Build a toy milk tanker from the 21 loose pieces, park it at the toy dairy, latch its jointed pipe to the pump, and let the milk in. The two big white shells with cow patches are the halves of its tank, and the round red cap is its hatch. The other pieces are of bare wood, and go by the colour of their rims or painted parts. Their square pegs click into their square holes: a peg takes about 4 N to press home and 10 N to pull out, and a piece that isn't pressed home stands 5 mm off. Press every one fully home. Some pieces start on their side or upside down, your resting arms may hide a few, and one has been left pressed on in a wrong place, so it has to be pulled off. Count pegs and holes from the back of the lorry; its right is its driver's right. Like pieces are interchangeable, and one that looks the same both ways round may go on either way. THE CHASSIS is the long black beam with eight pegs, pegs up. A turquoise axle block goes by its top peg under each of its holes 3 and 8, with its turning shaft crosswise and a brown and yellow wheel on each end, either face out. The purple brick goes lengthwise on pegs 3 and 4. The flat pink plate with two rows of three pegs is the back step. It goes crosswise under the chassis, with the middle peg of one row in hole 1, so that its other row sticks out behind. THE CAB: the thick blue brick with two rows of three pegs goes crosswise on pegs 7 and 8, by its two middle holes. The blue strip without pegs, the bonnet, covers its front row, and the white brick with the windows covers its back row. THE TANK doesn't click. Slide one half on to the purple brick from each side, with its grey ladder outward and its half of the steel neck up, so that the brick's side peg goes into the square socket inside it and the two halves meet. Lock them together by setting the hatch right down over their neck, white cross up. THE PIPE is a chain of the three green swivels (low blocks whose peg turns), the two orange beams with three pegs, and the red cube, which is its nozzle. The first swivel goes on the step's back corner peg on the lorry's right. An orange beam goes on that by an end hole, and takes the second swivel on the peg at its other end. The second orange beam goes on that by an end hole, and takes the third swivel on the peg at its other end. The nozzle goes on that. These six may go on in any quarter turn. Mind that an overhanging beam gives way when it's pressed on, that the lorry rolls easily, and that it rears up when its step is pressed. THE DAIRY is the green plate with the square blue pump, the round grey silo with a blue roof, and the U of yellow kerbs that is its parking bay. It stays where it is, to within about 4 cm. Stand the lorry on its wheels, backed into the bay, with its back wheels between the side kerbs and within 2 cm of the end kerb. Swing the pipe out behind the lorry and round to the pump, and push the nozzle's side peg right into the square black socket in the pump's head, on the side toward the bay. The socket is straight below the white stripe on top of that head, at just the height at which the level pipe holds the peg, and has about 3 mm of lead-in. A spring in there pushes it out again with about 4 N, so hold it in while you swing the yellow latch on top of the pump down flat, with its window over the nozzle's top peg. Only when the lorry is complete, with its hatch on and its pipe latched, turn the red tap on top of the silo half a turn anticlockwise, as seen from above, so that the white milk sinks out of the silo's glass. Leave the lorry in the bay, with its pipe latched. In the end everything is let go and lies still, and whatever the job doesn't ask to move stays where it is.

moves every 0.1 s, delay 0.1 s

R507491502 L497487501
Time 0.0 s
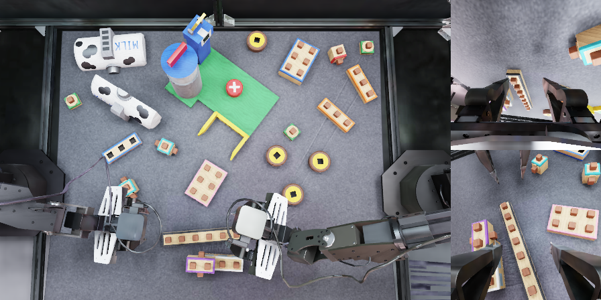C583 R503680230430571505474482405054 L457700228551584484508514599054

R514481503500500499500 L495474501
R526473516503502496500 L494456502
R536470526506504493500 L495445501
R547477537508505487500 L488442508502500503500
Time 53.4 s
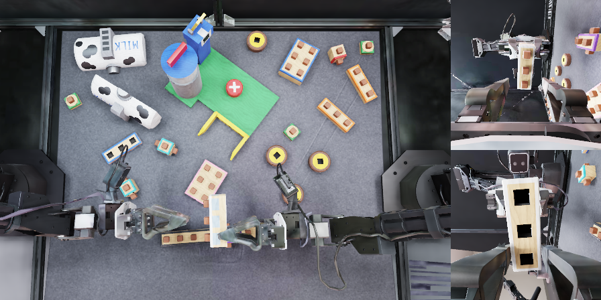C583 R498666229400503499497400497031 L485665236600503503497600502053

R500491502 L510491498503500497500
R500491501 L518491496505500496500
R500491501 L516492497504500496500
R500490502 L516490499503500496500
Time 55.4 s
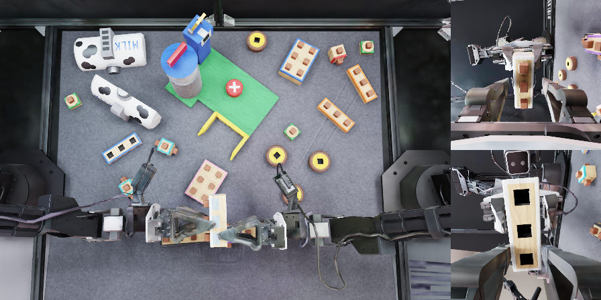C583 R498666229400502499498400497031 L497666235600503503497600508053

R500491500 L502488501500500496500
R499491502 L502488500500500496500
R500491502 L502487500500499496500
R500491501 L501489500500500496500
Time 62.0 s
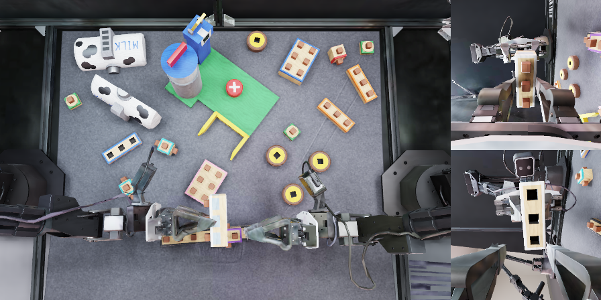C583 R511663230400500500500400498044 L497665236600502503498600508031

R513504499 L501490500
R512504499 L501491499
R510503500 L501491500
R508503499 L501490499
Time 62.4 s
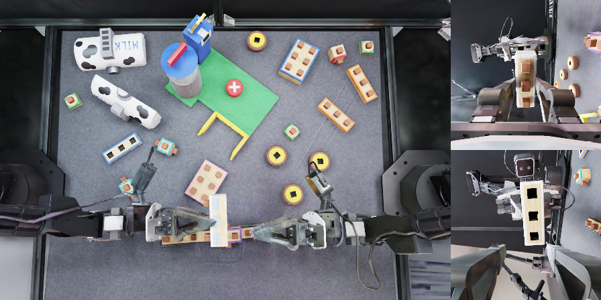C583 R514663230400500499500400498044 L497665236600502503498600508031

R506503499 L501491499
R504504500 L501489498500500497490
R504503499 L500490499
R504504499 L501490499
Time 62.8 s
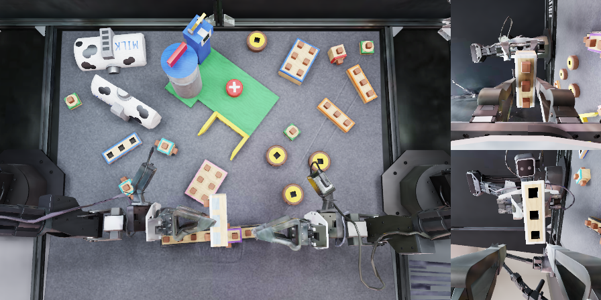C583 R514663230400500500500400498044 L497666236600502504497600507031

R504504499 L501488498500501497490
R504504500 L501489499500501497490
R503504500 L501488499500501496490
R504504499 L501486498500500496490
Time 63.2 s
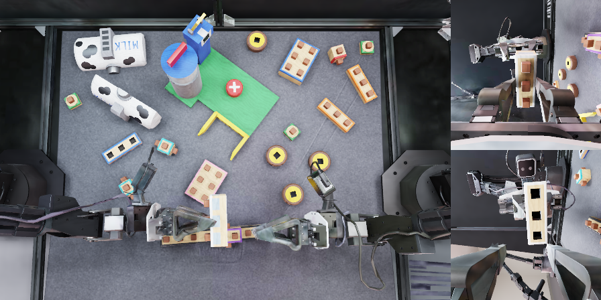C583 R514663230400499500501400498044 L497666235600503503497600508031

R503504500 L501487499500500496490
R503503499 L501488500500500496490
R504505500 L501488499500500496490
R504504499 L501487499500500496490
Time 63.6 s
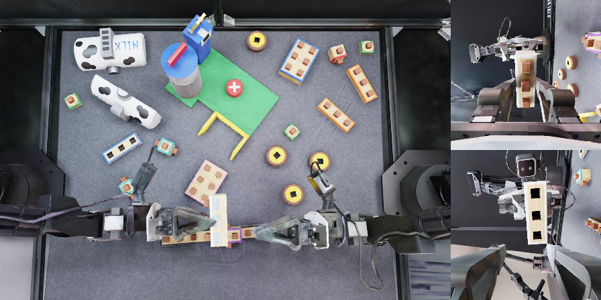C583 R514663230400499500501400498044 L497666236600503504497600507031

R503504499 L501487499500500496490
R504504498 L501487500500500496490
R504503499 L501489498500501496490
R504504499 L501488498500501496490
R504504499 L501488499500501496490
R504505499 L501489500499500497490
R504504499 L500488500500500496490
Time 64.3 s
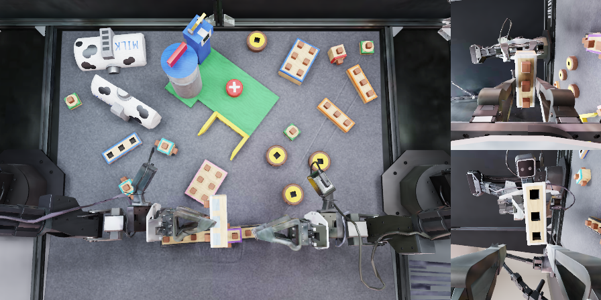C583 R514663230400499500501400498044 L497666235600503503497600508031

R504504499 L501488501500500496490
R503505499 L501488499500500496490
R503504499 L500489500500500497490
R503504499 L501488500500500496490
R504504499 L501488501500500496490
R504504498 L501488500500500496490
R503504499 L501488500500500496490
R504505499 L501489500500500497490
R503503499 L500489499500500497490
R503503499 L501489500500500497490
R503504500 L501487499500500496490
R504504499 L500488499500500496490
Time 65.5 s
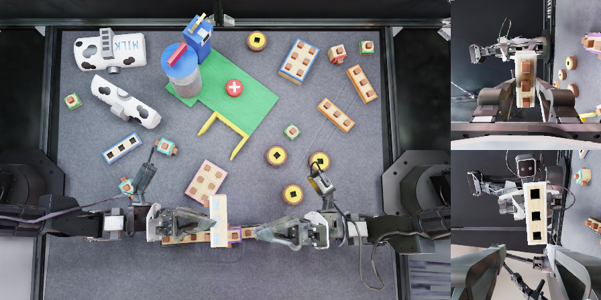C583 R515663230400499499501400498044 L497666236600503503497600507031

R503504499 L501488500500500496490
R503504500 L501487500500500496490
R503504499 L501488501500500496490
R503503499 L501488499500500496490
R504504499 L501487499500500496490
R503504500 L500488500500500496490
R503504500 L501489500500500497490
R503504500 L501488500500500496490
R504505499 L500478497502501497490
R503504499 L500470496504502499490
R503503500 L499476484517510508490
R503504499 L497489471528517517490
R503505500 L491499466536523520490
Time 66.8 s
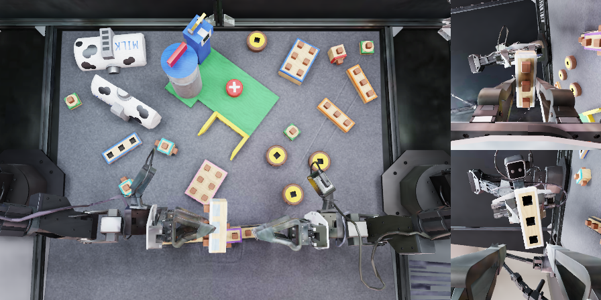C583 R515663230400499500501400498044 L497665230598518494484595528031

R504504499 L486500466537526520490
R504504499 L478501471538529519490
R504504499 L472501473537531519490
R503505499 L465503480536533520490
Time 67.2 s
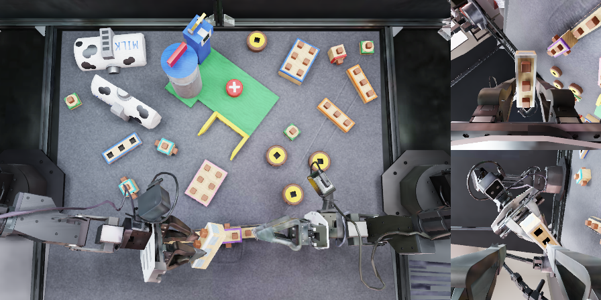C583 R515663230400499500501400498044 L490671221584549479477569569031

R503505499 L462502487539535519490
R503503499 L457501496537538518490
R503504499 L454501499533539517490
R503504499 L451502507530540518490
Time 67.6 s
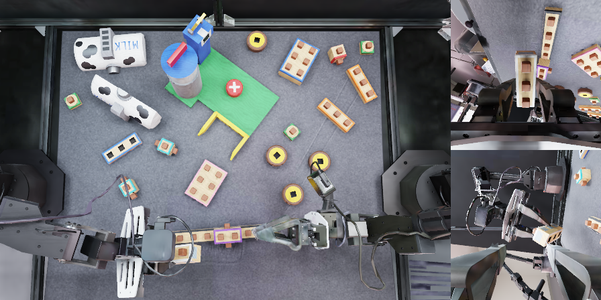C583 R515663230400499500501400498044 L472678217549584478508521597031

R503503499 L449503511528540519490
R504504499 L446504517525541520490
R503503499 L444506522524541521490
R503505499 L458515518517531516490
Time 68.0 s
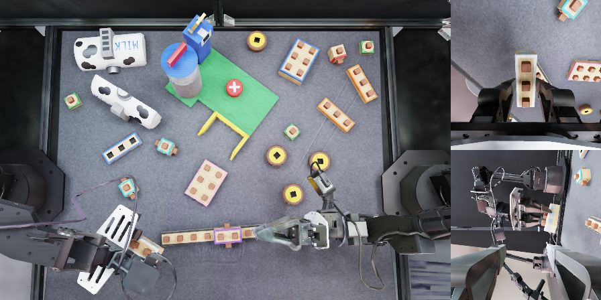C583 R515663230400499500501400498044 L450683223512599492556500583031

R503504499 L472526513512522511490
R504505499 L486535506506511505490
R503504500 L495537501503505502490
R503504500 L500531498
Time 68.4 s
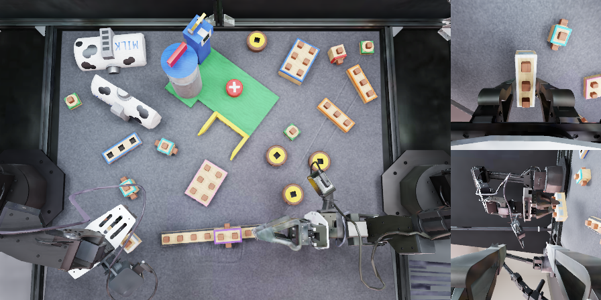C583 R515663230400499500501400498044 L443694227500600500570499571031

R504504499 L502526498
R503504500 L502515498
R504504499 L501506498
R503504499 L501500498
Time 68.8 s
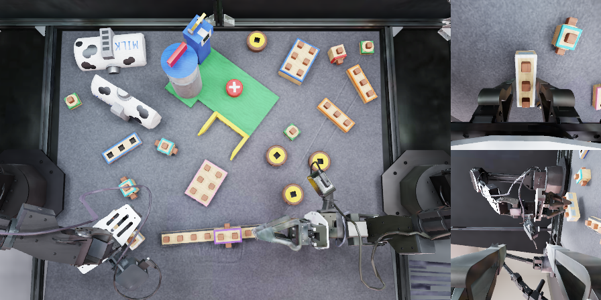C583 R515663230400499500501400498044 L443701227500600501571499571031

R503504499 L502499498
R503503499 L502499498
R504504499 L501499498
R503504500 L501499498
R504505498 L501499498
R503504500 L501499498
R503504499 L501499498
R503504500 L502498497
R504504499 L501499498
R503504500 L502498498
R504505499 L502498498
R503504499 L501498498
R503504500 L502499498
R504504498 L501499498
R503504499 L501499498
R504504499 L501503497
R503504499 L502507498
R503503500 L501508497
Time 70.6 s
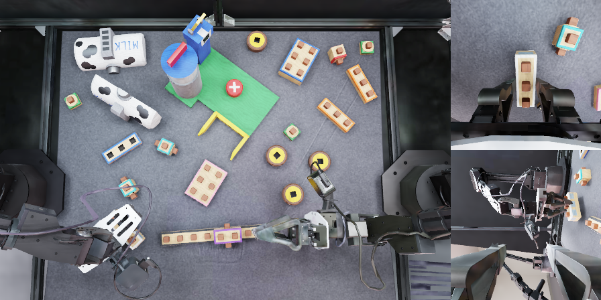C583 R515663230400499500501400498044 L443702227500600501571499571031

R503504500 L501505497
R503505500 L500505498
R503504499 L502506497
R504504499 L500508497
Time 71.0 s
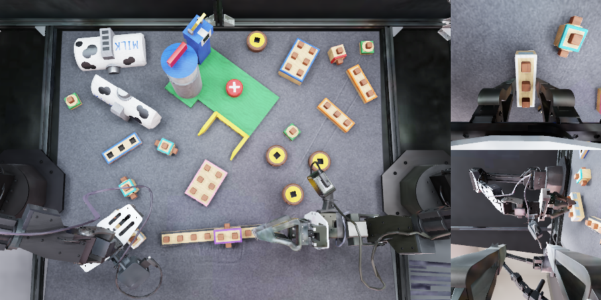C583 R515663230400499499501400498044 L443705227500600501571499571031

R503505500 L501507497
R503504500 L502503498
R503504500 L501501498
R504504499 L502500497
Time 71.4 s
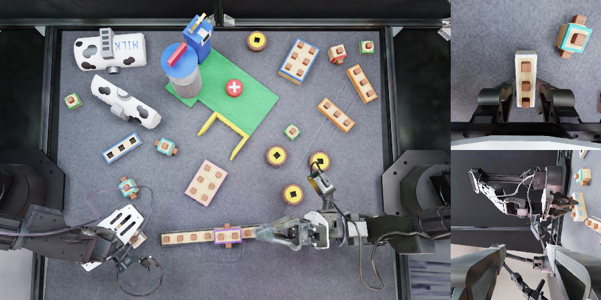C583 R515663230400499500501400498044 L442706227500600501571499570031

R503504500 L501501499
R503505500 L502501498
R503503499 L501500498
R503503500 L502500498
R503504500 L501501498
R503504500 L501501498
R503504499 L502501498
R503504500 L501500498
R504506500 L502500498
R503504499 L502501498
R503505500 L501501498
R503504500 L502500498
R503504499 L501501498
R503504500 L501501498
R498500496502498496500 L501500498499500498523
R493496492504497494500 L501501498499500498523
R479499480510493488506 L501489499499500498520
R466505470514489483506 L501475499
R456511463520483477507 L501456500499498498500
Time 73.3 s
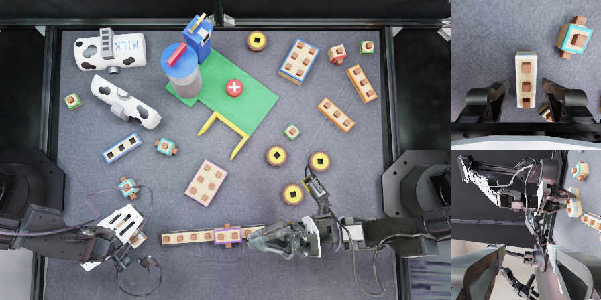C583 R510663225401510494491401489048 L442705227500600501571499570053

R451514459525478473500 L503445500499496497500
R455518464529474470500 L493439511499483497500
R461518468531472470500 L482437522498470498500
R472517483534471470500 L473439532498462498500
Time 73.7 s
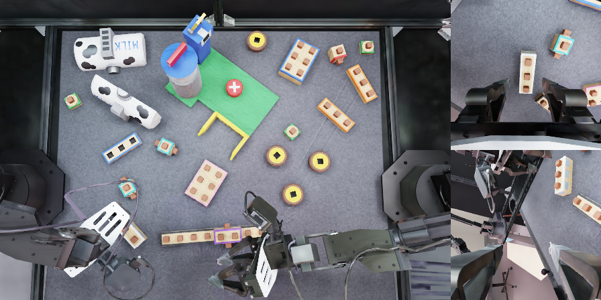C583 R492668209418551475467421448053 L437686231499600501558500582053

R481516492535470470500 L469440536498458498500
R492515507533469470500 L469447532498461498500
R500514519532468469500 L470452528498464498500
R510511533529469468500 L481473519499475498500
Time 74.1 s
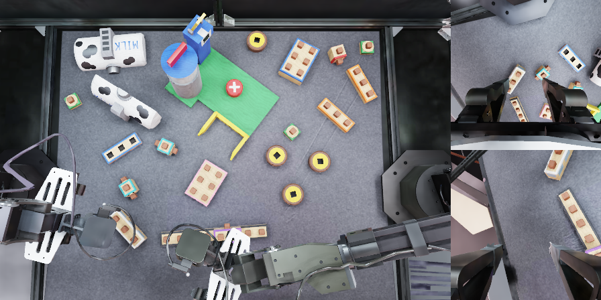C583 R487674207448583477474459413053 L427670241498600500518500598053

R517511541528469466500 L489491512499484498500
R521515543523475469500 L497499505499492498500
R521518539518480474500 L499501502500497499500
R513523523510489485500
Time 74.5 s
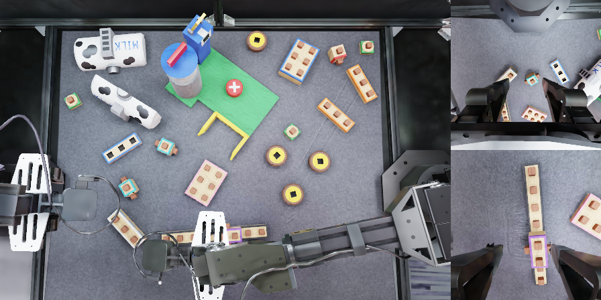C583 R493683222494600499505499400053 L423666245499600499500501600053

R506527510504497493500
R501524502
R502523500
R503513500
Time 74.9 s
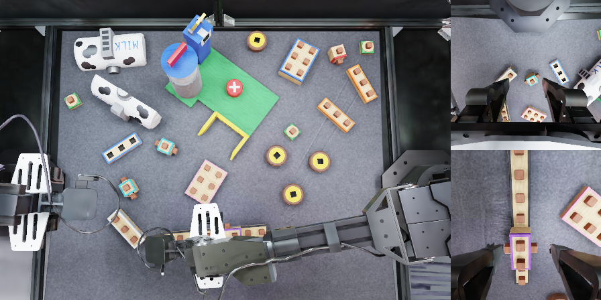C583 R494692224499600503508503400053 L423666245500600499499501600053

R502505501
R502499500
R503499501
R502498500
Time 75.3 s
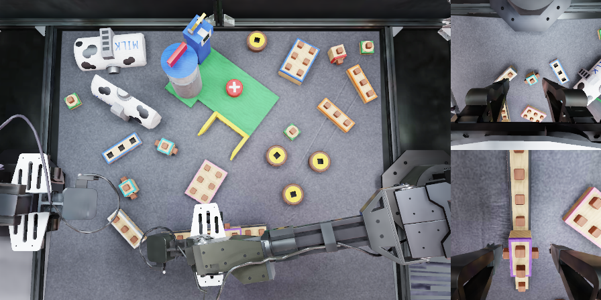C583 R494694224499600503508503400053 L423666245500600499499501600053

R502499502
R503498500
R503498501
R503499500
R503498500
R503498501
R502498501
R502498502
R503498501
R502498501
R503497502
R503498501
R503497501
R502498501
R503498500
R503499501
R503498500
R502498502
R504506501
R504512501
R505517501
R504518500
R504512501
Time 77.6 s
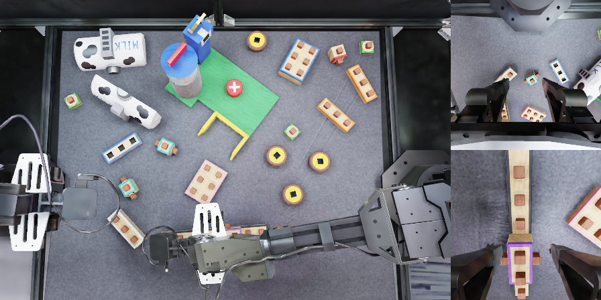C583 R494699224499600503509503400053 L423666245500600499499501600053

R504511500
R503510501
R503511501
R502506500
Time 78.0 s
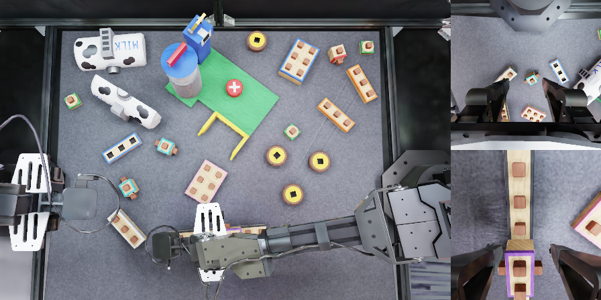C583 R494704224499600503509503400053 L423666245500600499499501600053

R503506500
R502506501
R503507501
R503506502
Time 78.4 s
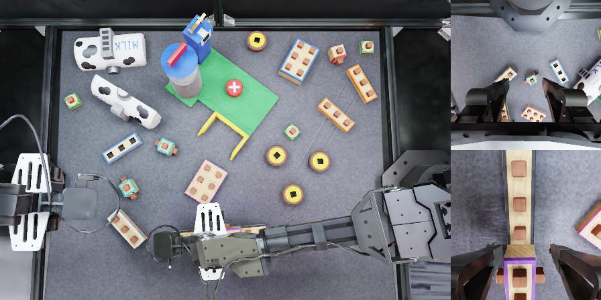C583 R494707224499600503509503400053 L423666245500600499499501600053

R503504501
R503502502
R503500501
R503500501
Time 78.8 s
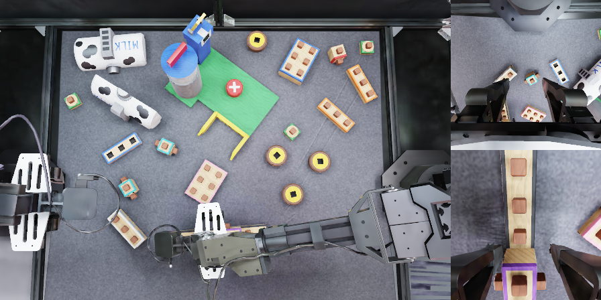C583 R494708224499600503509503400053 L423666245500600499499501600053

R502499502
R503498501
R503499502
R503498500
R503498501
R502498501
R503498501
R503499501
R502497501
R502497502
R502497501
R502497500
R502497501
R502497501
R503498501
R502498501499501500460
R502497500499500500460
R501496500499500500460
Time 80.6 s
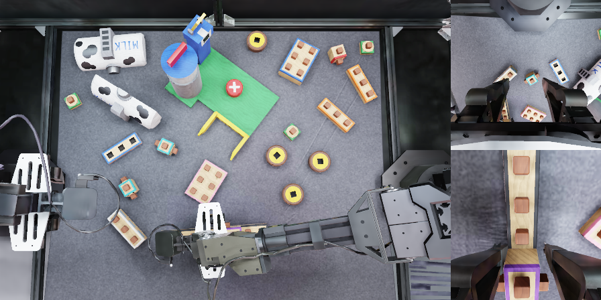C583 R495709224499600502508502400031 L423666245500600499499501600053

R502496501500501500469
R502496500500500500469
R501496501500500500469
R501496500
R502498502
R501495500
R502496502
R502496501
R501496501
R501496501
R502496502
R501496501
R501496501
R501496501
R501496502
R502497502
R502497500
R502497501
R501496500
R502496500
R501496501
R502497501
R502496501
R501496501
R502484501
R501471501
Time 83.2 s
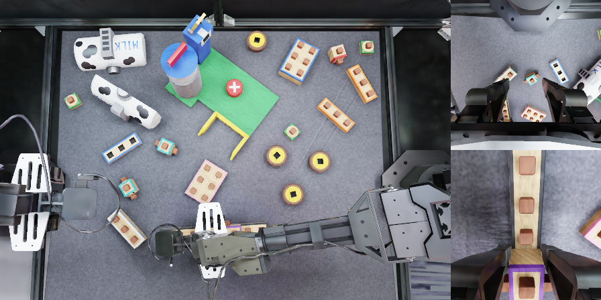C583 R495709224500600503508503400031 L423666245500600499499501600053

R502453501
R501438499
R519438502498492503490
R537446505498484503490
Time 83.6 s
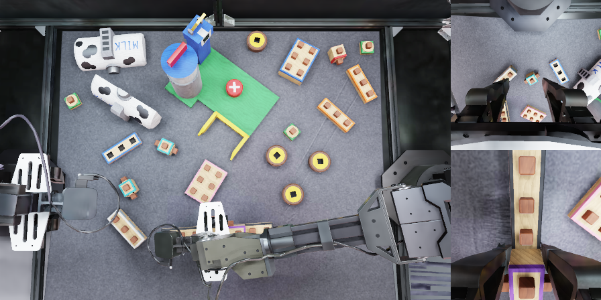C583 R498698225502600503510503401031 L423666245500600499499501600053

R558464508499478502490
R570479511499475502490
R575489511499474501490
R576494509499474501490
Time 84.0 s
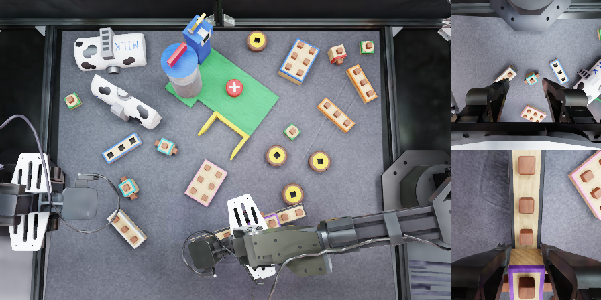C583 R521687230500600502541502409031 L423666245500600499499501600053

R576499509499474500490
R577501510499474500490
R565515508500479500490
R551529505500484500490
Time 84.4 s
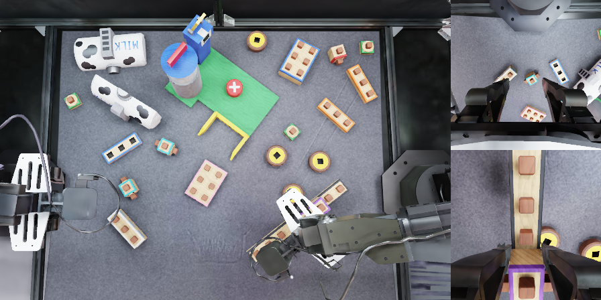C583 R543687234498600502564502424031 L423666245500600499499501600053

R531539502500491499490
R515542500499496498490
R506537499
R505533499
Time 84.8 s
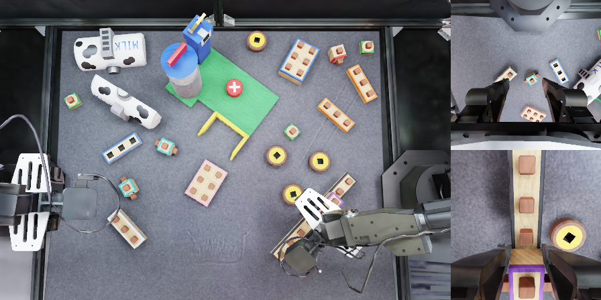C583 R552700234497600501573503432031 L423666245500600499499501600053

R505521500
R506512501
R506505501
R506504501
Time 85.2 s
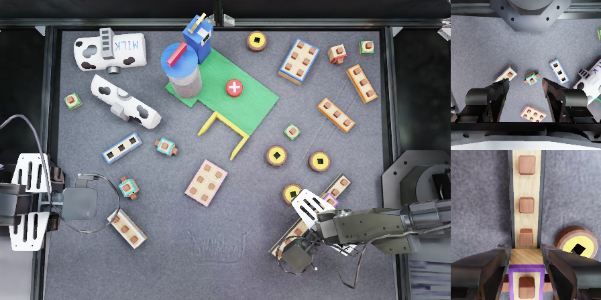C583 R552704234497600501573503432031 L423666245500600499499501600053

R505504500
R506504500
R505504501
R505503501
R506504500
R505504501
R505504500
R506505501
R506504501
R507508501
R508511500
R507512500
R508510500
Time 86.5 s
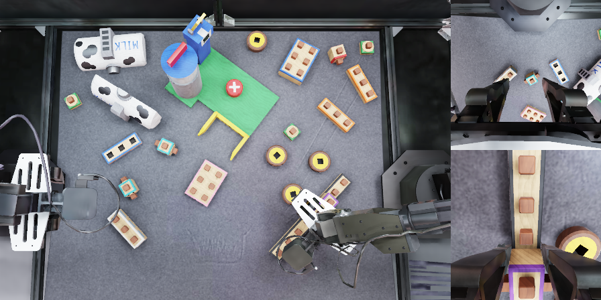C583 R552706234497600501573502432031 L423666245500600499499501600053

R506510500
R507512500
R505512500
R505509500
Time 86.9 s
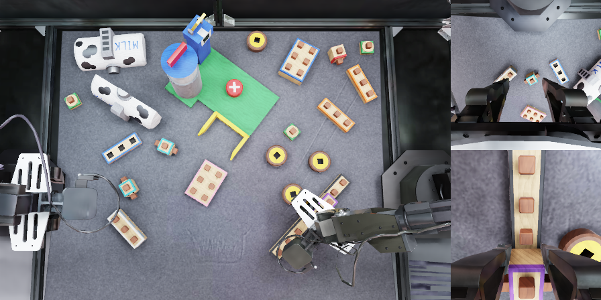C583 R553709234497600500573502432031 L423666245500600499499501600053

R505506500
R506506501
R507506500
R506506501
R507506500
R506506501
R507506501
R507506501
R507506500
R506506500
R506506501
R506506501
R505506500
R506506501
R506505500
R507503501
R506503501501500498523
R506504501500500498523
R506503500500501498519
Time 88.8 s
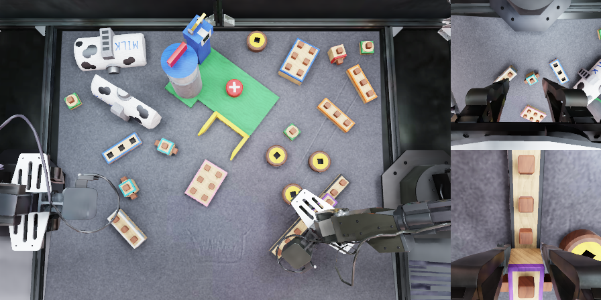C583 R553709234497600501573503432049 L423666245500600499499501600053

R506503500
R507503500
R507503501
R507504500
R506491500
R505479500
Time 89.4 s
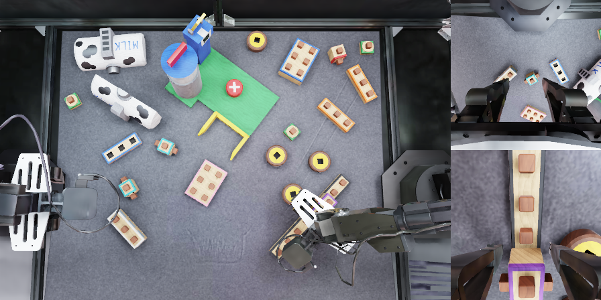C583 R553708234498600501573502432052 L423666245500600499499501600053

R504463500
R502453499
R499448500
R499447500500501499500
